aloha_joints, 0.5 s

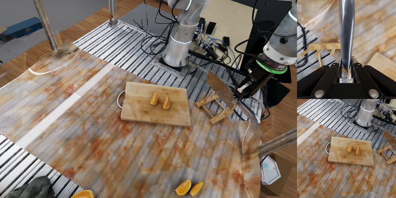R joints 30 -7 32 120 -5 36 8, 308 363 206, 1 0 -100, 84 -54 1, 14. Camera 855 196 693, -57 -21 -79, -49 87 12
[0.529, -0.115, 0.567, 2.098, -0.088, 0.628, 0.139, 0.14]

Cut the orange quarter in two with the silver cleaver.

[0.545, -0.173, 0.566, 2.116, -0.118, 0.691, 0.141, 0.00]
